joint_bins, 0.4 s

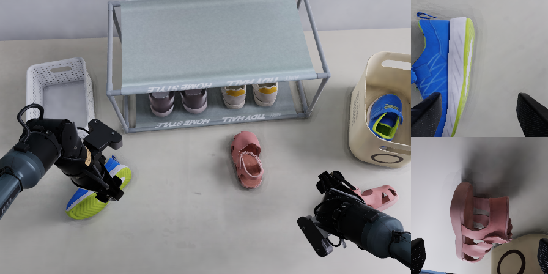R joints 39 82 -29 -38 53 -55, 201 -293 99, 26 -44 -86, 87 48 1, 98. L joints -13 86 -52 -9 59 29, 249 228 111, -1 -10 -99, -58 -81 9, 70. Camera 9 8 855, 43 0 -90, 0 -100 0

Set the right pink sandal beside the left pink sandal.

119 149 136 103 106 154 255 142 135 122 136 141 151 182
